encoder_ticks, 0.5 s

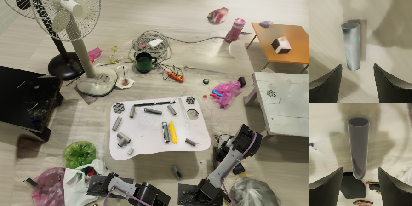R joints -34 138 53 0 1 -29, 225 -409 -186, 6 -5 -100, -10 -99 5, 57. L joints -109 133 28 31 -5 20, -46 11 -182, 0 -27 -96, -78 60 -17, 51. Camera -110 21 985, 55 3 -84, 9 -100 2
1657,3613,2648,2042,2054,1717,57,810,3566,2361,2398,1991,2281,51

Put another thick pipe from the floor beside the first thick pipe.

1653,3636,2653,2047,2054,1717,57,810,3566,2361,2398,1991,2281,51
